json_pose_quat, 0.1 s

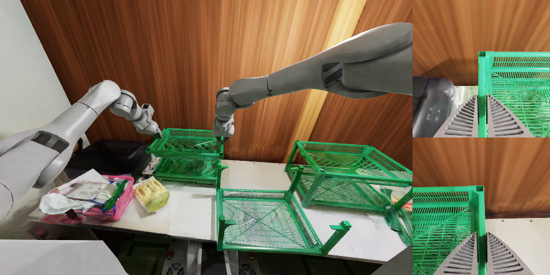R 454 -61 245, 56 -6 -82, -10 -100 0, 15. L 495 315 248, 62 -7 -78, -10 -99 1, 15. Base. Camera -235 24 659, 87 1 -50, 1 -100 0
{"right": {"position": [0.454, -0.061, 0.245], "rotation": [0.015, 0.954, -0.047, 0.297], "gripper": 0.015}, "left": {"position": [0.495, 0.315, 0.248], "rotation": [0.021, 0.943, -0.048, 0.330], "gripper": 0.015}, "base": [0.000, 0.000, 0.000]}

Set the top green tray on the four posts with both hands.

{"right": {"position": [0.439, -0.074, 0.290], "rotation": [0.016, 0.953, -0.041, 0.300], "gripper": 0.000}, "left": {"position": [0.479, 0.302, 0.292], "rotation": [0.017, 0.942, -0.043, 0.333], "gripper": 0.000}}
